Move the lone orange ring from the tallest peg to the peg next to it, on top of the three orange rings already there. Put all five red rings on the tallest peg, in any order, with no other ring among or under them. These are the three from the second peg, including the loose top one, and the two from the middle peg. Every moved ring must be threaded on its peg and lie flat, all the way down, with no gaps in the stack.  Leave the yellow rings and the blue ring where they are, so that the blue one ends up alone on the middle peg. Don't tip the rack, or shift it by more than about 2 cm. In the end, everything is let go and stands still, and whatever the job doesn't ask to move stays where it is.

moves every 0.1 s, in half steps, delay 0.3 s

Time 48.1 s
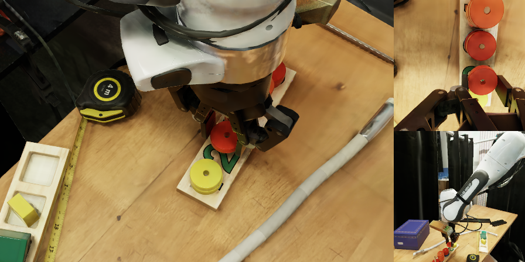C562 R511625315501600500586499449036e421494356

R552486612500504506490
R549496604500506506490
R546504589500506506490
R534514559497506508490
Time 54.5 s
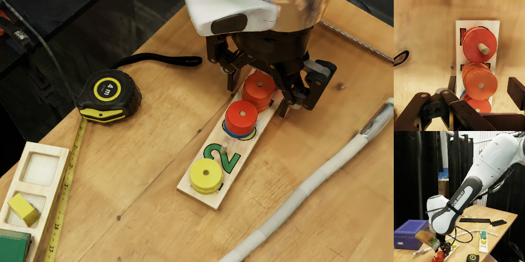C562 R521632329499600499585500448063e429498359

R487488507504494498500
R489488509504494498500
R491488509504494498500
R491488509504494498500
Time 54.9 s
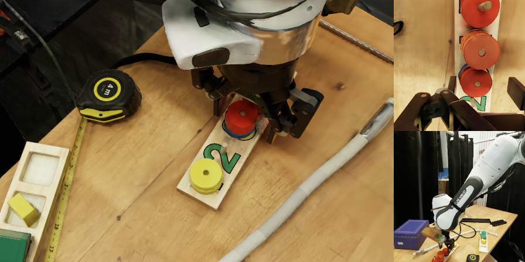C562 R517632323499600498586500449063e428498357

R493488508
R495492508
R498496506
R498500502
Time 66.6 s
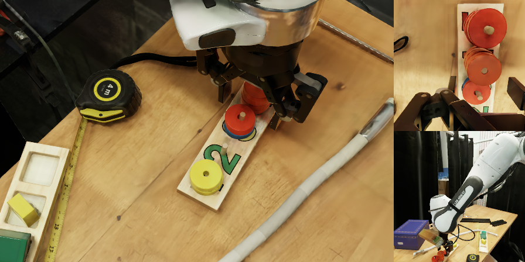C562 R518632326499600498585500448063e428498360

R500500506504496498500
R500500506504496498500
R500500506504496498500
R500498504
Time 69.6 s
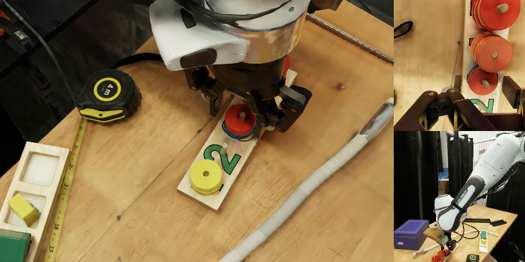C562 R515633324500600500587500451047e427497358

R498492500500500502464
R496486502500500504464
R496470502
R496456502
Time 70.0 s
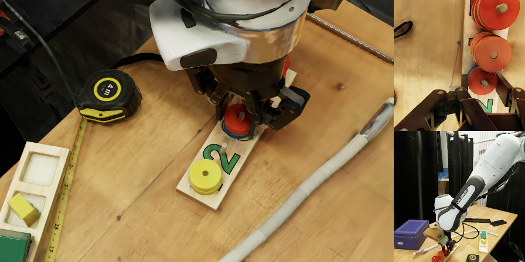C562 R515633324500600500587500451036e426497358

R496444502
R496438502
R503440512
R511446521502500502490
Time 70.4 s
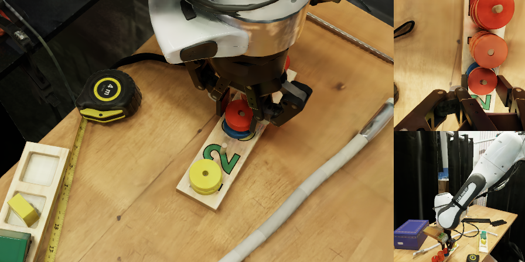C562 R515629324500600500587500451036e425496359

R527462544
R540476565
R549496580
R552508586500506504490
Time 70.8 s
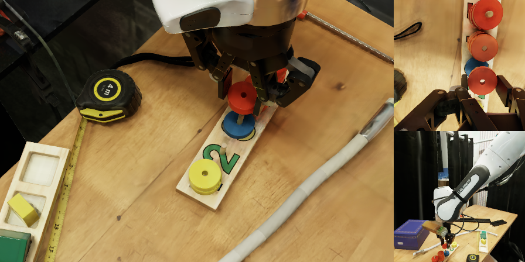C562 R516620325501600500587499451036e421493361

R545516567500506504490
R537524547500506504490
R525524520500506504490
R520520501500506504490
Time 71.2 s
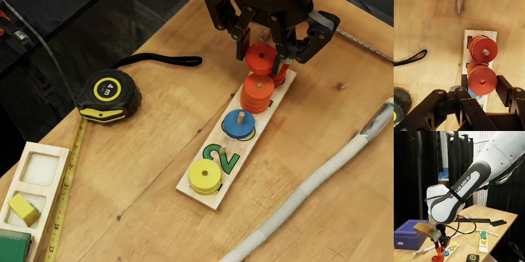C562 R521618337502600500588499453036e422492364

R517516493500506504490
R517512493498506504490
R519516493498506504490
R521520491498506504490
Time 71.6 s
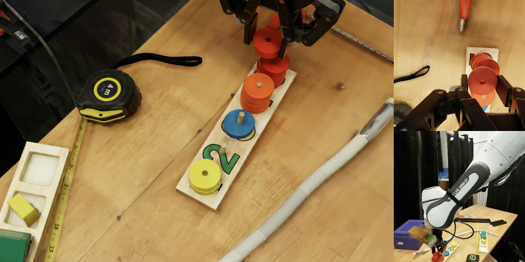C562 R523619342501600501588499453036e423493365

R519518491
R515516493
R511510493
R508508495
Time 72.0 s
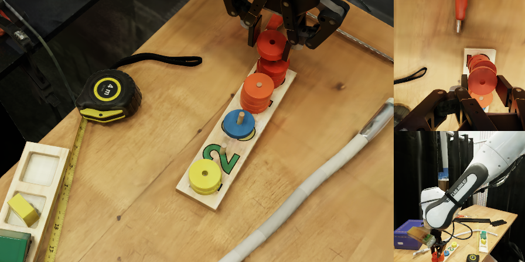C562 R525620342501600501588499452036e425494365

R506506494
R506506494
R504506494
R504506494
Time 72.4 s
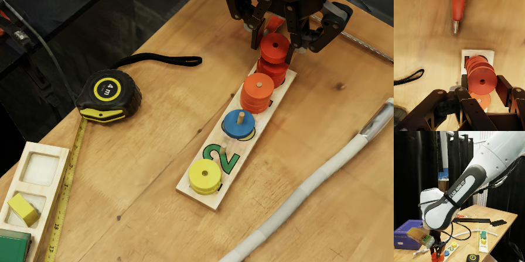C562 R526621342501600501587500451036e426495365

R502504496
hold
hold
hold
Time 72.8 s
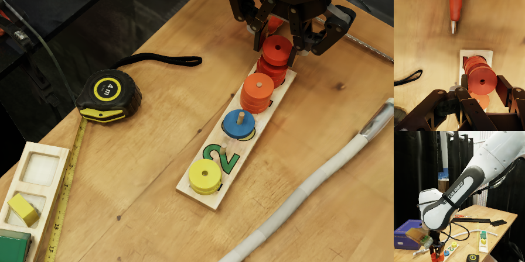C562 R526622341500600500587500450036e427496365

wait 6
R496498500
R496498500
R496498500
R496498500
R496498502
R496498502
R496498502
R496498502
R496498502
R496498502
R496498502
hold
hold
hold
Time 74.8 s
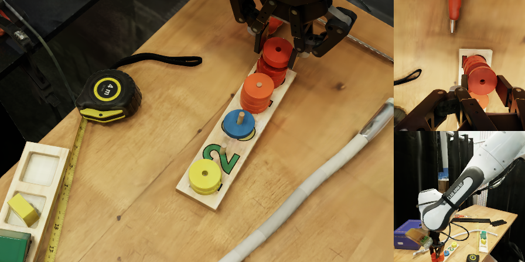C562 R526622341499600500587500450036e427496365

hold
hold
R502512500
R502524500
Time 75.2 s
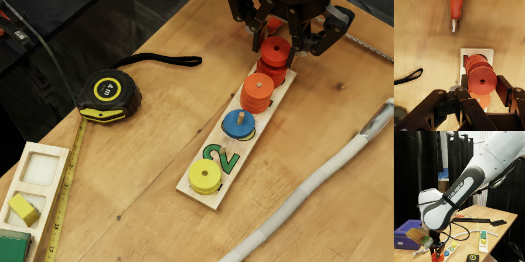C562 R526622341499600500587501450036e427495365

R502524500
R506520498
R506520498
R506520498
R506520498
R506520498
R506520498
R506520498
R506520498
R506520498
R506520498
R506520498
R506520498
R504504498
R504488498
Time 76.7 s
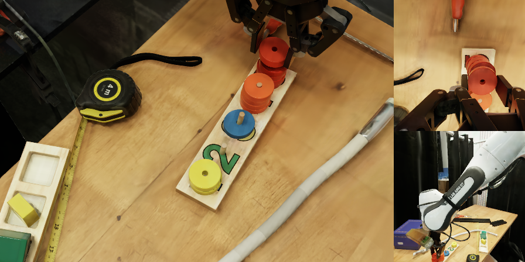C562 R525622341499600500587501450036e427495365

R504490498
R504492498
R504494498
R506496498
R506496498
R506496498
R506496498
R506496498
R506496498
R506496498
R506496498
R506496498
R506496498
R504496500
R504498500
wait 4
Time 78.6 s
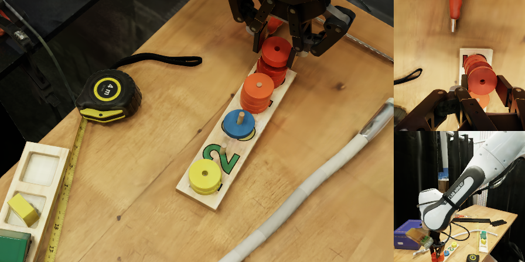C562 R526622341500600499587500450036e427496365

R500512502
R500524502
R500522502
R502516500
R502508498
R504502498
hold
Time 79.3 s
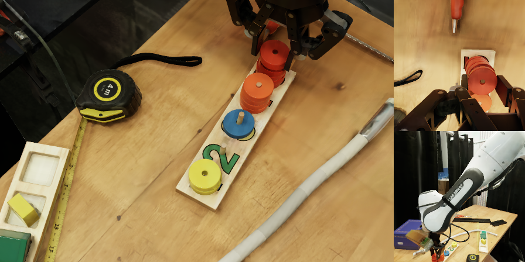C562 R526624341499600500587501450036e428496365

hold
hold
R500500502502500498527
R500500502502500500527
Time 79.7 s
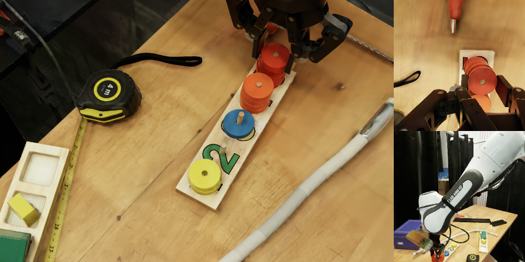C562 R526625341499600499587500450036e428497364

R498492502502500500527
R498484502502500500519
R498458502502500500511
R496436502
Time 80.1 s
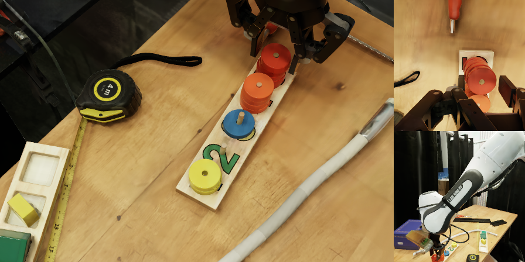C562 R526625341499600499587500451047e428497365

R492420503
R484412505
R479426507
R477444506
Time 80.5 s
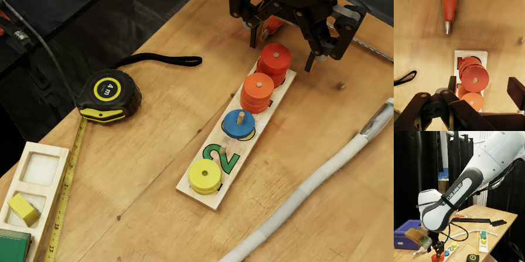C562 R528621340501600499587499451063e427496365

R477466506
R477480506502502506500
R479488507502502506500
R479488507502502506500
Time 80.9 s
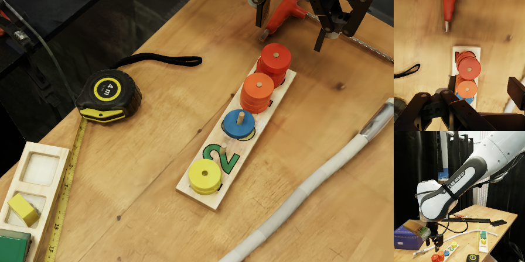C562 R529612340502600499587498451063e424493366

R479488507
R479488507
R484488505
R488490503
R492494503
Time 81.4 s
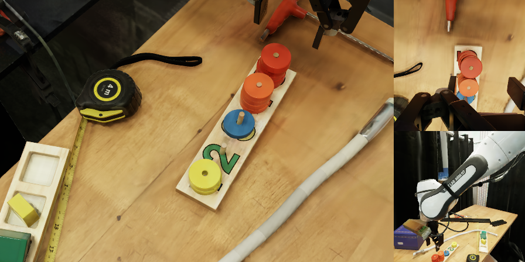C562 R528611340501600499587499451063e423493366

R496498502
R496502502
R498504502
R498504500
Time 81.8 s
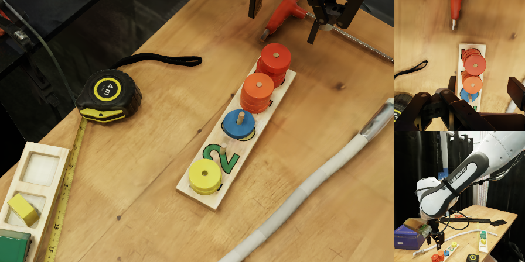C562 R526609341499600500587500451063e422492366

hold
hold
hold
hold
hold
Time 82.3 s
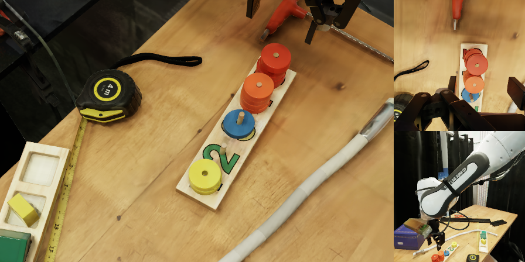C562 R526610341499600500587501450063e422492366

hold
hold
hold
hold
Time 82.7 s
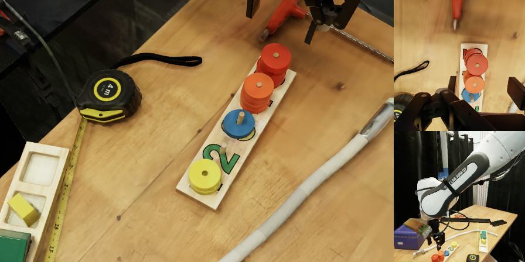C562 R526610341499600500587501450063e422492366

hold
hold
hold
hold
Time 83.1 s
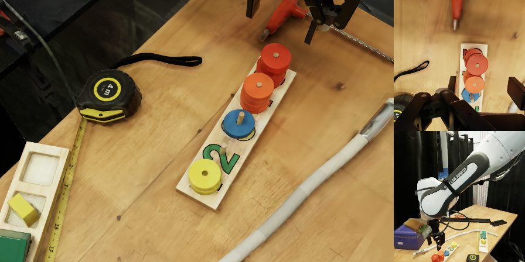C562 R526610341499600500587501450063e422492366

hold
hold
hold
hold
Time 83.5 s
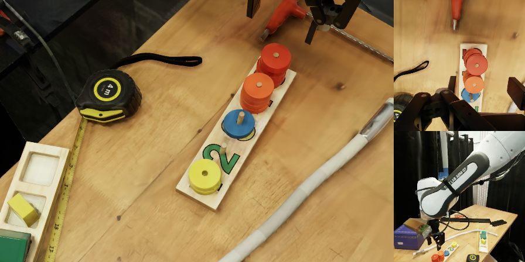C562 R526610341499600500587501450063e422492366

done
